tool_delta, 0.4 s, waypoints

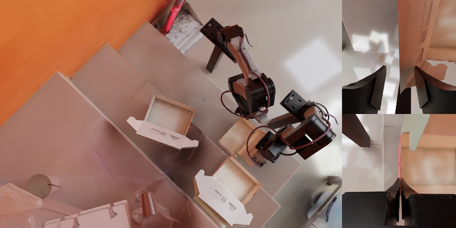R 379 1634 188, 49 65 -58, -68 -13 -72, 1. L 461 1556 54, -9 96 -25, -72 11 68, 52. Camera 1543, 0 99 13, 100 0 0

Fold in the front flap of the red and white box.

R500500500500500500499 L515489535506510501501
